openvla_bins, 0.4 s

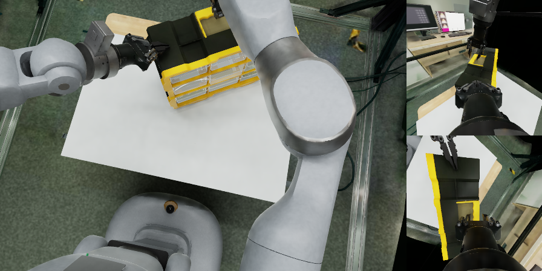R 32 -346 777, 2 -5 100, -32 -95 -4, 45. L -96 -234 748, 61 -36 71, 62 78 -14, 5. Camera 1014, 1 -18 -98

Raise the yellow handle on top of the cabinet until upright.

130 126 125 129 129 128 49 128 128 128 128 128 128 11
